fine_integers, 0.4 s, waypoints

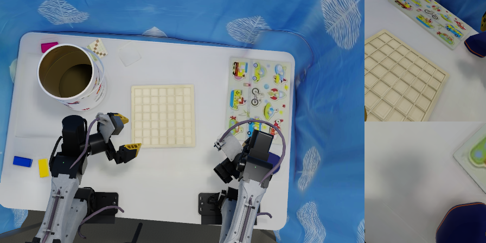R 146 -234 95, 20 20 -96, 67 -75 -2, 92. L 213 76 152, 32 -86 -40, -80 -47 37, 91. Camera 81 -79 1364, 14 0 -99, 1 -100 0
14627,-23368,9483,-28030,-10656,-3989,9211,21273,7575,15237,19491,-8173,9537,9108

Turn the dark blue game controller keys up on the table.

11836,-32311,9830,-28987,-17523,-485,9278,23016,6883,23452,15576,-11760,12123,9222
